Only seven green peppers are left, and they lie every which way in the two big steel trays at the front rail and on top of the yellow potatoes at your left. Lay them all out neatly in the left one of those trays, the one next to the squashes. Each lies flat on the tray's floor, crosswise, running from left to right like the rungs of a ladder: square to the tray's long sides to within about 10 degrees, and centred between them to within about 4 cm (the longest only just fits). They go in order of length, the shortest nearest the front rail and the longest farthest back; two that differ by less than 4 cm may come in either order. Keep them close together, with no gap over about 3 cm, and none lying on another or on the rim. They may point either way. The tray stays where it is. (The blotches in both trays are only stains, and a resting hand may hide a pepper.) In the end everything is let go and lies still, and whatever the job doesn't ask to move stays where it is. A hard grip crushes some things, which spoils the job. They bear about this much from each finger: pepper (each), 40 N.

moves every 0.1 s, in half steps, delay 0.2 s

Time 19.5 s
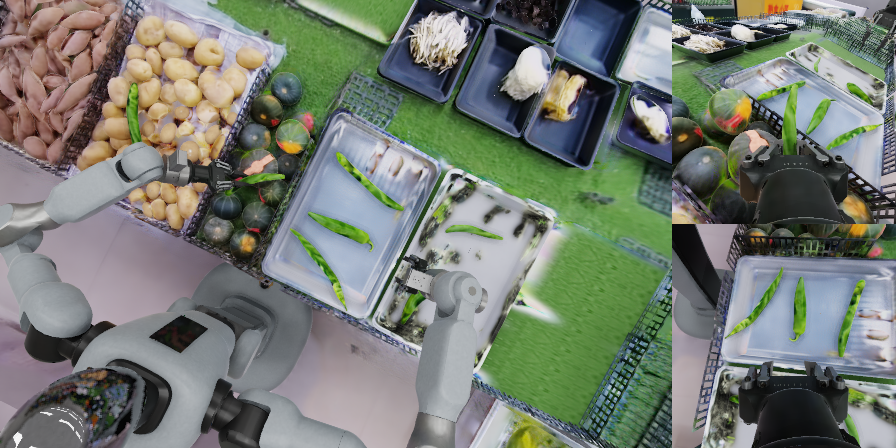C586 R548792235474595515535495594051e544690143 L450804296580559493506479402022e309756261

L653498395494524496490e618514571
L641500387498528501490e625498573
L625504385504530505490e628482571
L608514391508530509490e628464565
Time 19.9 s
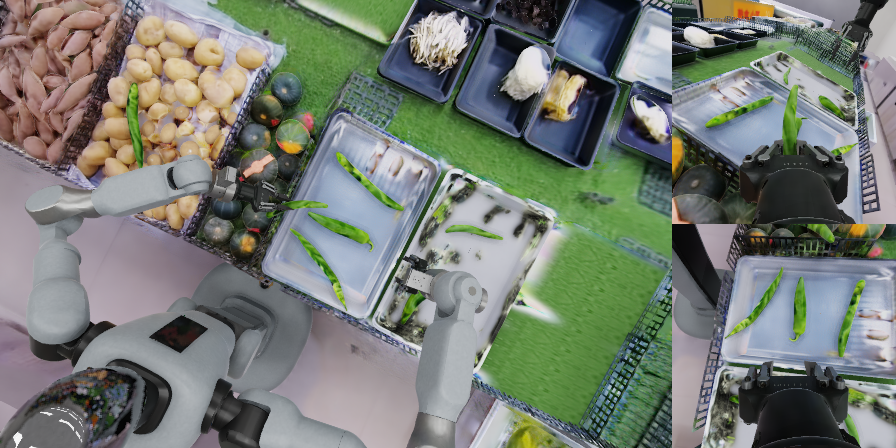C586 R548792235474595515535495594051e544690143 L481804274580555477490474404022e332760274

L589522399514528512490e628448560
L568532414520526515490e622436552
L549540431525526518490e616426542
L534546453529524518490e610418533
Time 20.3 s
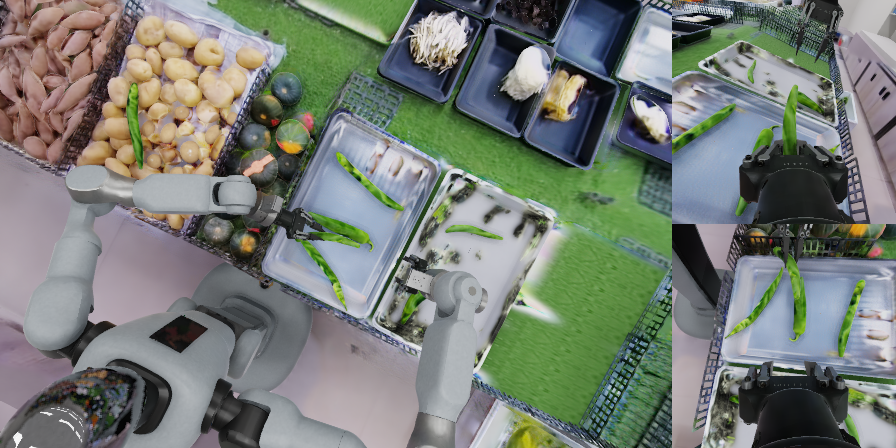C586 R548792235474595515535495594051e544690143 L500807253570563466472481406022e357751286

L521550478531520517490e599414523
L511548500531516517490e589416514
L505544517532512514490e579420505
L500538530532510513490e567426499
